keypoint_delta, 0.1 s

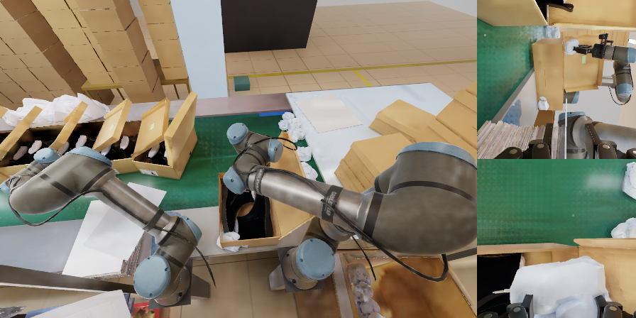R 83 728 496, 33 94 14, 94 -34 8, 58. L -595 755 459, 98 6 -17, 6 -100 -1, 35. Camera 912, -2 79 62, 100 2 0

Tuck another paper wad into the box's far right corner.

R501509501536487503463514497 L500500500500505500501496500
